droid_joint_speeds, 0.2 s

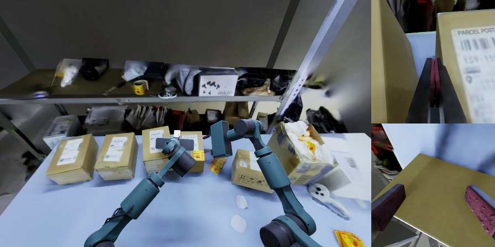R joints 155 -116 87 54 12 -79 -79, 691 -92 73, 33 55 -77, -91 -3 -42, 66. L joints -115 -131 126 -70 50 71 -39, 694 42 91, 69 -5 -72, -6 -100 1, 0. Base. Camera 206 3 665, 74 0 -68, 1 -100 0

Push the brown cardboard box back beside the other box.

[-0.03, 0.13, -0.23, 0.05, 0.22, 0.01, 0.10, 0.23, 0.02, 0.03, 0.00, -0.12, -0.05, 0.01, 0.09, 1.00, 0.000, 0.000, 0.00]
